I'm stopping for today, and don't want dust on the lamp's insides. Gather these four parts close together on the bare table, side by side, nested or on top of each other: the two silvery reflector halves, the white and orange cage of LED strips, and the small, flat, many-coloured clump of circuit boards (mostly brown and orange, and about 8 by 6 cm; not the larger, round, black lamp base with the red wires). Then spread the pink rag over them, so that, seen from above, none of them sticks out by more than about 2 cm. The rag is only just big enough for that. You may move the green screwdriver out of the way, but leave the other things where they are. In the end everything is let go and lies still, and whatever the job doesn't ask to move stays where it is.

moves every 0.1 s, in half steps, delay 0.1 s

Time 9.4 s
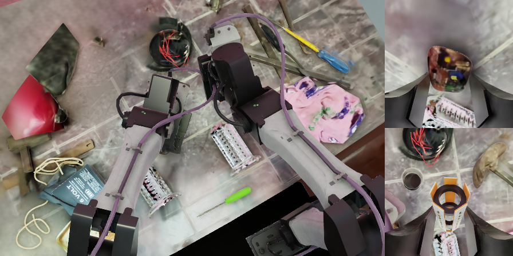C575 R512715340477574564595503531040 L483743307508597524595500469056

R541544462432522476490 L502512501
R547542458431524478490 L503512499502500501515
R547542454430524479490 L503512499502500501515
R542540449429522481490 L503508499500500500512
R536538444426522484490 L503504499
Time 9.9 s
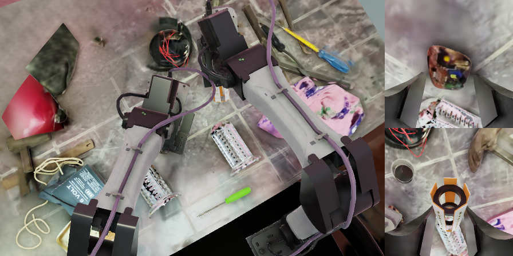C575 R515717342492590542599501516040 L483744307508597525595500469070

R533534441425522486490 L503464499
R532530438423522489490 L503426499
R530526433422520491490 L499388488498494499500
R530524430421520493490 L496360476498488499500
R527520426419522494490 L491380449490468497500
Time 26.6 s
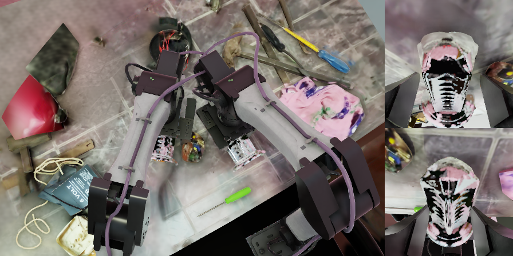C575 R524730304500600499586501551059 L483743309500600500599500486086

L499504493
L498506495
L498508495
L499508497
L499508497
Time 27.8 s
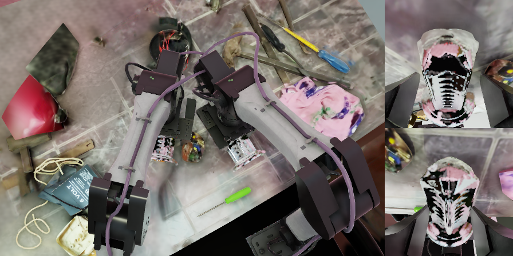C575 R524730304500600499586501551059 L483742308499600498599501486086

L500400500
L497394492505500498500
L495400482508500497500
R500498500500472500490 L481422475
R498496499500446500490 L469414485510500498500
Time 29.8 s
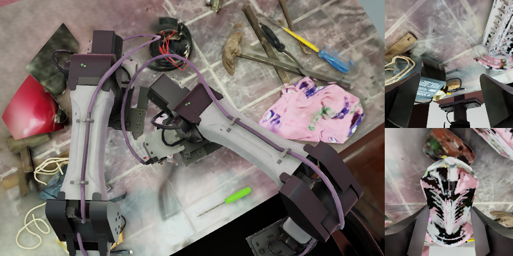C575 R507727308499600502442498582059 L459718307499600500599501486086

R478500494496402494490 L499506497
R483500494496400494490 L498512499
R486500493496400494490 L500510500
R492500489496426494490 L500510500
R495500487496452494490 L499510502
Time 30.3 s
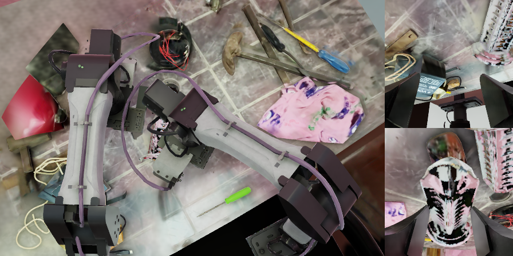C575 R502727309499600502408498540059 L459718306499600500599500486086

R503516484495472496490 L499510502
R508532484495484496490 L499508502
R510554485495490496490 L499508502
R509570486495492496490 L499508502
R503572490497494496490 L499508502
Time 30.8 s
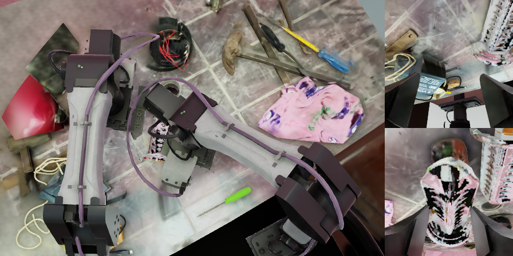C575 R503734308501600500405501531059 L459718306499600499599500486086

R499568493 L499508502
R497554496 L499508502
R498544495 L502506501
R499530493
R502520492
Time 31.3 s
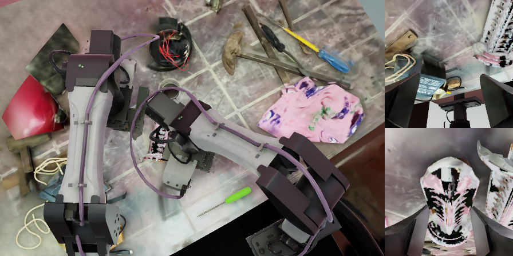C575 R502741308500600501405500531059 L458719306499600498599500486086

R504514491
R508514488
R509514486497494496490
R510514485497494496490
R508510488497496496490
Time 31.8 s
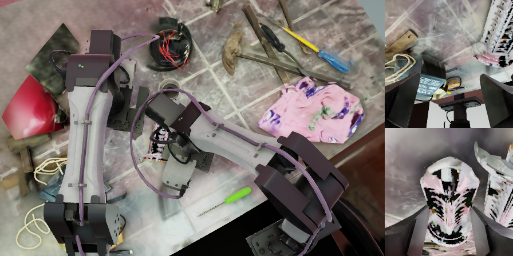C575 R502742308501600501405500530059 L458719306499600498599500486086

R503504493
hold
hold
R503500499500500500514
R503500499500500500513
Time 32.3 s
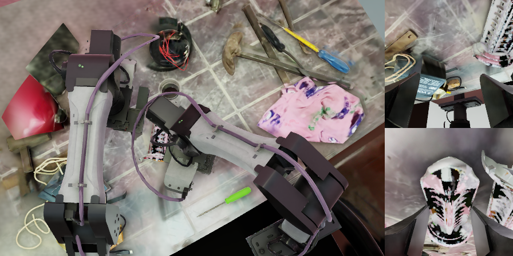C575 R503743307501600500404501529065 L458719306499600498599500486086

R503498499500500500510
R502496501
R502476501
R502454501
R502422501
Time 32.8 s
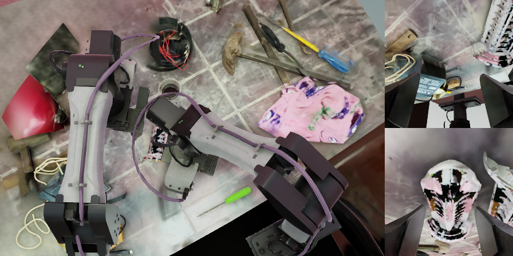C575 R503743306502600500404502529071 L458719306499600498599500486086

R499392502
R505370503
R520366496
R553400492497532496500
R580434492494562495500
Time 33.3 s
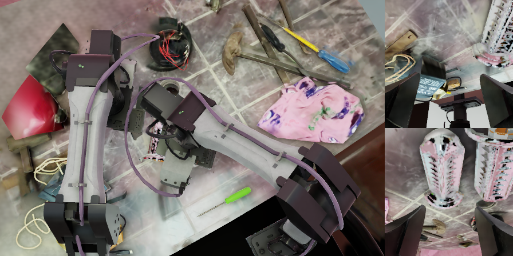C575 R502723308499600502405498533071 L458719306499600498599500486086

R605464495494588495500
R611474500495602497500
R610480498496606498500
R610484493496610498500
R608486492498610499495
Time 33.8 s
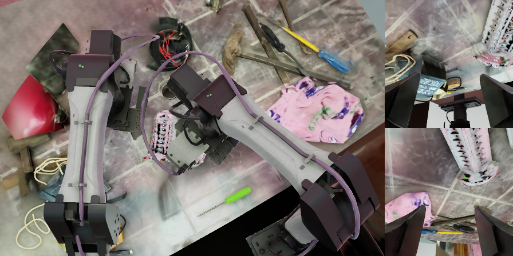C575 R519721311501600501434500575071 L458719306499600498599500486086

R606488492498610499495
R604486492498610499495 L534498508509506495500
R601486493500608500500 L570498516517510488500
R599488493498608499500 L618492528527518482491
R598488490500608500500 L654474546536522475491
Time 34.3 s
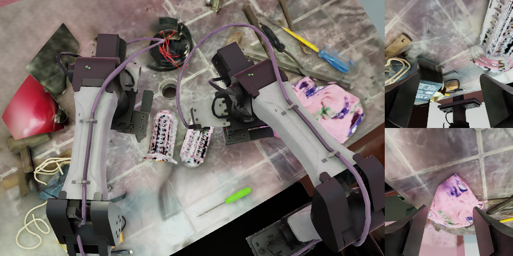C575 R541722314501600499501500600065 L468724307503600499598497481081

R596488491500608500500 L673462555543524472488
R593490492500606500500 L673464555544522468494
R592494493500606500500 L667466554544520468491
R589496496500606500500 L666466556543520467494
R586502502500606500495 L669468560543520465490
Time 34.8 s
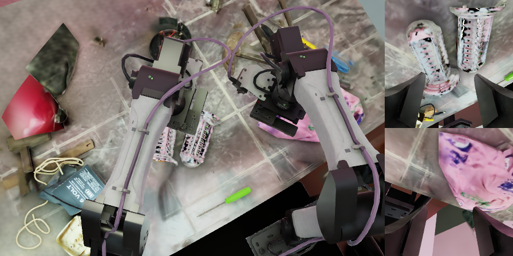C575 R559722314501600499557500582065 L497724312518597515593488465067

R583506507500604500495 L673474561544520464493
R583508516502604501495 L673490564543520461491
R584506523507606499500 L675506565540522459494
R584508528507606499500 L673526561534522461491
R584510528508606497500 L672544559531522464494
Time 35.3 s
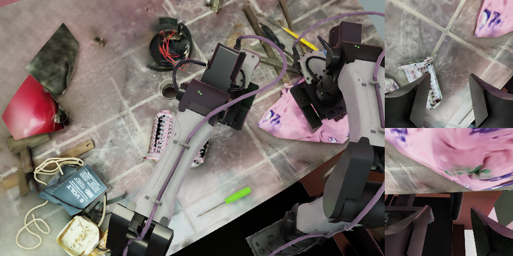C575 R579726313499600496597502525059 L531726320541586531583479448051

R586510528508606497500 L655534557530520466493
R586510528508606497500 L638512556532518467500
R588510529506606496500 L593484547527512471500
R588510529506606496500 L559472540522506477500
R576510526505594498495 L533472532517504484500
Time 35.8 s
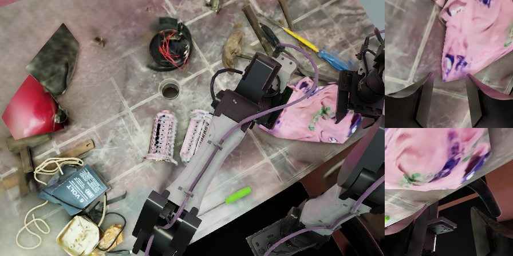C575 R595729315498600497595501469059 L548732324553578534575475439046

R565506522505582498495 L525478526512502488500
R541500522505556498500 L523480522512502490500
R522496519505536498500 L521482521511502492500
R512494517505520498500 L518486518509502491500
R511494514504514497500 L513494511505502494500
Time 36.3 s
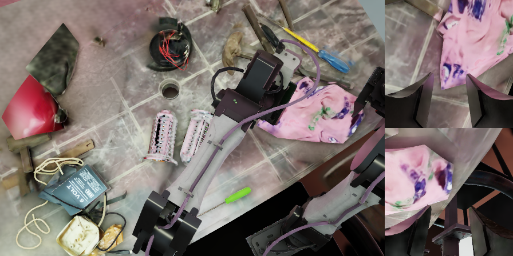C575 R602731317498600498581500441055 L550729326556574538574475438046

R511494514504512497500 L507504503
R511494514505510498500 L502508501
R508496511503508499500 L499508497
R506498505 L499504497
R504500502
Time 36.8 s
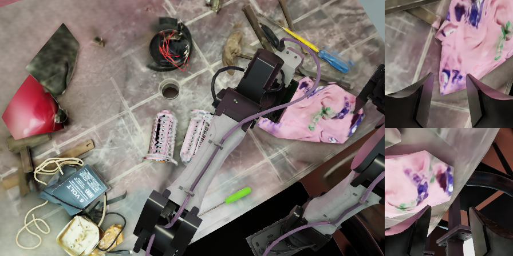C575 R603730319499600499578500438055 L551730327558572538573475437046

hold
hold
hold
R500524496 L499524497
R501550494 L500550496498500504500
R501570494 L500568496
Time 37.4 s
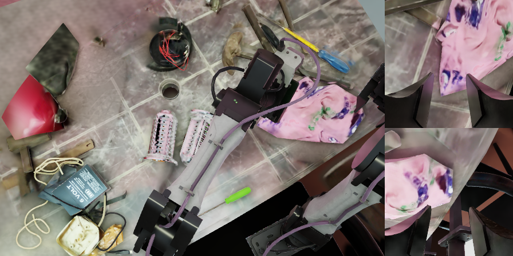C575 R604731319500600500577500437055 L551732327557573538573474437046

R497580492 L501568498
R499566497 L502562501
R502552501 L503558499
R503536504 L503544499
R500528500 L501536498
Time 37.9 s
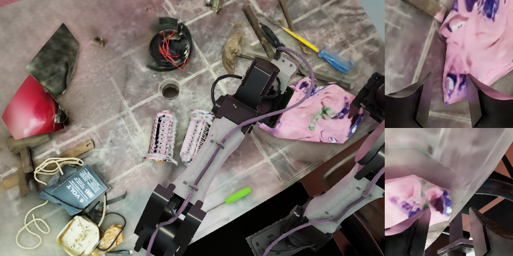C575 R604742318499600499577500436055 L552740327558572538573475437046

R497522496502498501493 L497534496498500504494
R496518494500498500493 L496534494496500503494
R496516494 L495536491496500505500
R495514491 L494536490496500505500
R495514491 L494536490495498506500
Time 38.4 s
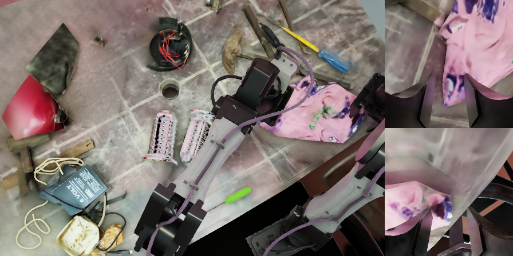C575 R604743319500600500577500436048 L552740328559571539573474436041

R495514491 L494536490495498506500
R495512491499498502460 L492534489495498506460
R495512493499498502460 L492532489495500506460
R499510488496498498468 L487532489494500508479
R492510494497496501491 L491526487492500507491
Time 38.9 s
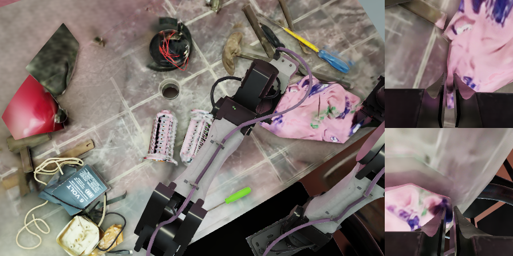C575 R605744318500600501577501436009 L552741328559570540573474437009

R492506494497496501492 L491524487492500507491
R492506494497498501492 L491522487492500507491
R492506494497498501492 L493522488495500506491
R479498498 L503516486495500506491
R465490503 L513510486495500506491
R453490506 L523510485495500506491
R441492507 L531510482494502504491
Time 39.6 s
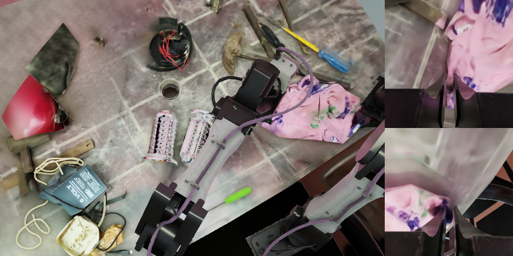C575 R603744319501600500578499437009 L553741329558571540574476437009

R450490507 L527506482
R465486503 L518504482495502502491
R478448500 L511466483496500500491
R480410499 L511426483497500496491
R482376500 L511394483501502494491
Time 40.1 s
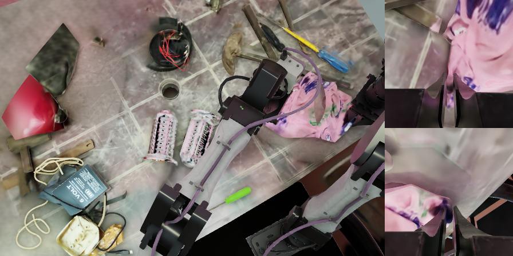C575 R599743319500600497578499437009 L555741327556573539574477437009

R488352507 L511366492508500488491
R488380507506502501492 L512368503513500486491
R486416502 L515370510517500484491
R483448498 L517368511518500482491
R487458505506502501492 L518368513518502482491
